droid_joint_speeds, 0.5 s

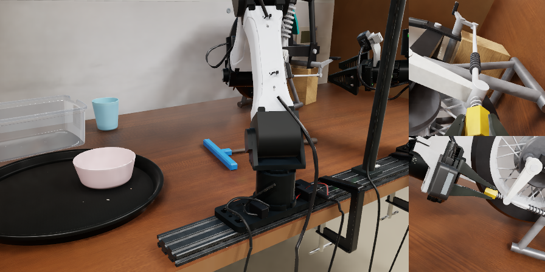R joints 1 1 0 -3 -23 -14, 232 -179 175, 91 40 -8, 41 -89 21, 95. L joints -29 124 69 44 45 76, 420 -122 141, 27 -95 -14, -40 2 -91, 16. Camera -407 649 329, 80 -51 -31, -54 -84 -1

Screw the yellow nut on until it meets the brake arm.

[0.00, 0.00, 0.00, 0.00, 0.00, 0.00, 0.00, 0.01, 0.00, 0.02, -0.05, 0.04, -0.34, 0.67]
